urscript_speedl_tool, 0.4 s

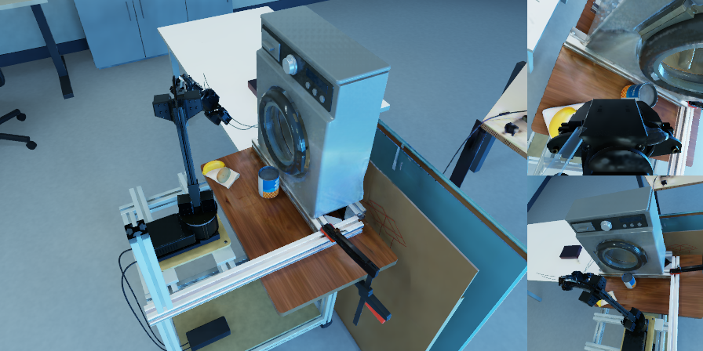R -131 727 985, 60 80 -5, 62 -51 -60, 42. Camera 934, -1 70 72, 100 1 0

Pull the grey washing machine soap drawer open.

speedl(in_tool([0.065, 0.086, -0.060, -0.35, 0.39, -0.47]), a=5)
rq_move(30)
